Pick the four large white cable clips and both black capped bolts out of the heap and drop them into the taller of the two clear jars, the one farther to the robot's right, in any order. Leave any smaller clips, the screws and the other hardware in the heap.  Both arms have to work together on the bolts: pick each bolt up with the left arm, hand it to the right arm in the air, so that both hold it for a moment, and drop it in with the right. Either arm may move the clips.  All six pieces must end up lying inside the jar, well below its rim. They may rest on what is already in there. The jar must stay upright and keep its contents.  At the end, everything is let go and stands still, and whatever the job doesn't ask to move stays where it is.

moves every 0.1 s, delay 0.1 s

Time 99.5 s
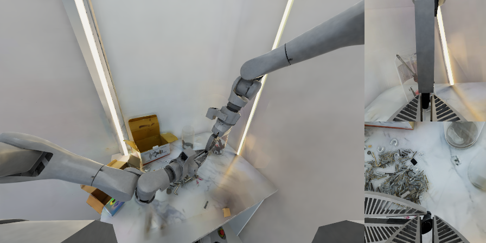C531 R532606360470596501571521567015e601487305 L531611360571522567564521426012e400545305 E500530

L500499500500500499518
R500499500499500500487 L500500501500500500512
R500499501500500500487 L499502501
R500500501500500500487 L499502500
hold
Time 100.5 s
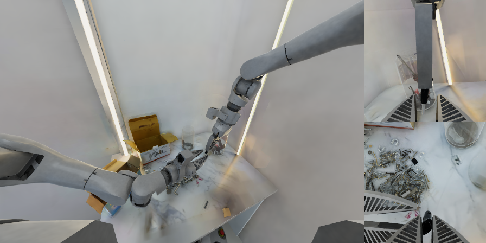C531 R532605360471596500571522567013e600486305 L526609354571522567563521426028e395543301 E500530

R512484515502499495490 L477492483
R514481518502499494490 L488494494e487498483
R517477521503499493490 L496496499e495500493
R518473524503499492490 L499501498
R513481517502500494490
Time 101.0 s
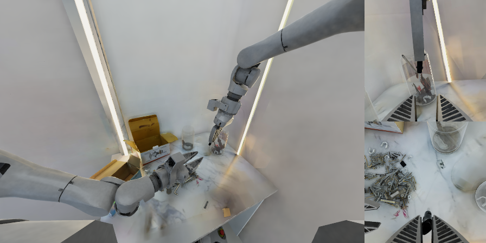C531 R539595369480598503572513568013e595482306 L520608350571522567564521426028e389542294 E500530

R513481517502500494490
R517477520503499493490
R518473525504499492490
R513481517502499495490
R515488519502499494490
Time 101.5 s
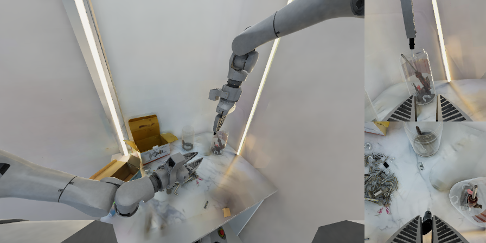C531 R545585378489599507572503569013e588479308 L520608350571521567564521426028e389542294 E500530

R522491525503500492490
R523492526503500492490
R518495518501500494490
R515500515501500495490
R516504514501500495490e489501505
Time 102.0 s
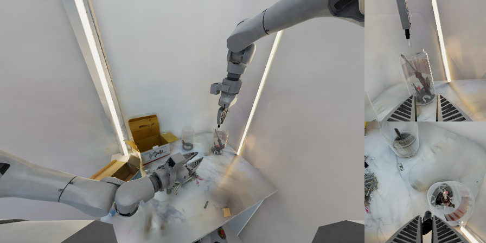C531 R553582389498599511571494570013e582480311 L520607350571521567564521426028e389541294 E500530

R515504514501499496490e490501504 Le503498505
R509502513501499497490 Le503497505
R509502511501499497490 L500498503
R509502508
R508502506501500498490 L499502500
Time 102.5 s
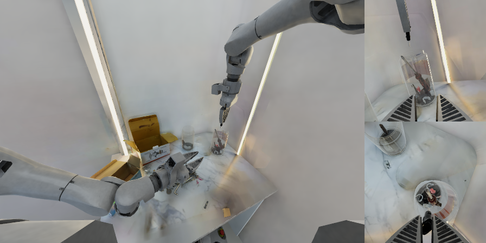C531 R557583394503599512570490570013e579481313 L520607350571521567564521426028e389541295 E500530

R507501506
R506501506501500498490 L499502499
R507501505
R507502506500500497490
R506501505e494500502
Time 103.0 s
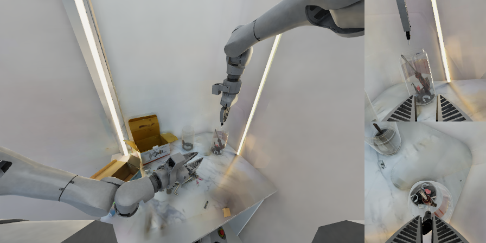C531 R559583396505599513570488570013e578482314 L520607350571521567564521426028e389541295 E500530

R504501502e496498500
hold
hold
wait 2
R500509500
R500518500
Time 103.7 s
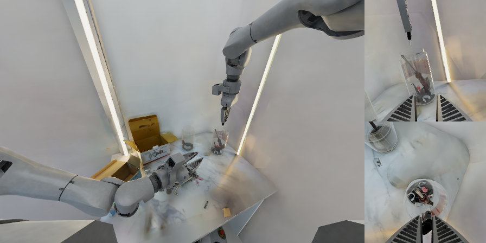C531 R560584397506599513570486570013e576483314 L520607350571521567564521426028e389541295 E500530

R501524499
R500525499
R500516498500499500520
R499508498500499501520
R499502499500500501518
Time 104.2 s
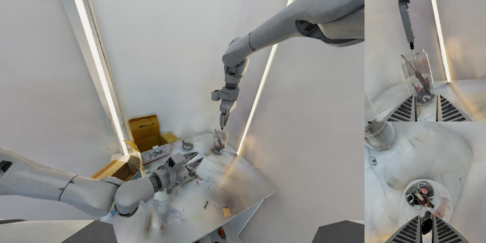C531 R561593397506599513570487570028e578485315 L520607350571521567564521426028e389541295 E500530

hold
hold
hold
hold
R500493496
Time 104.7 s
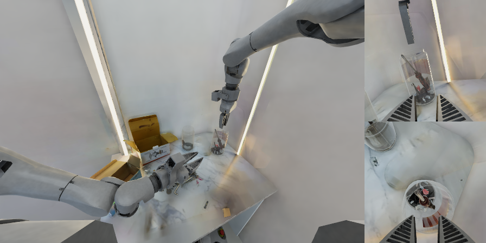C531 R561593397506599513570487570031e579484315 L520607350571521567564521426028e389541295 E500530

R500485492
R500476488
R500470485
R500480491
R500492498
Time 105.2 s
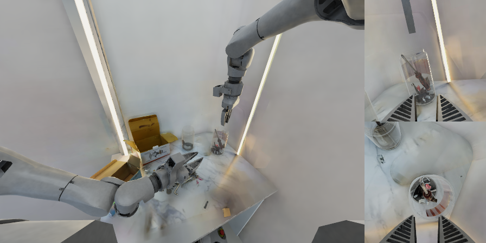C531 R561583392506599513570487570031e580479311 L520607350571521567564521426028e389541295 E500530

hold
hold
hold
hold
hold
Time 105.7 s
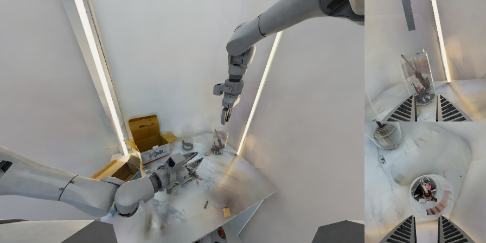C531 R560583392506599513570487570031e580478311 L520607350571521567564521426028e389541295 E500530

hold
hold
hold
hold
hold
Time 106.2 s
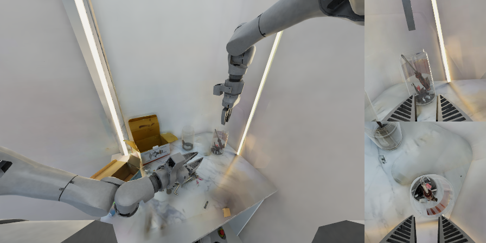C531 R560583392505599513570487570031e580478311 L520607350571521567564521426028e389541295 E500530

hold
hold
hold
hold
hold
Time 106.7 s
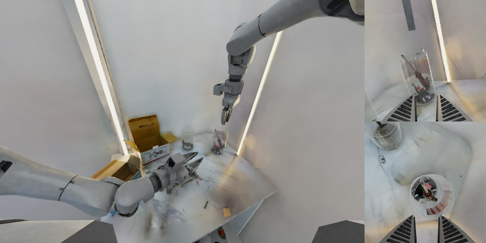C531 R560583392506599513570487570031e580478311 L520607350571521567564521426028e389541295 E500530

done
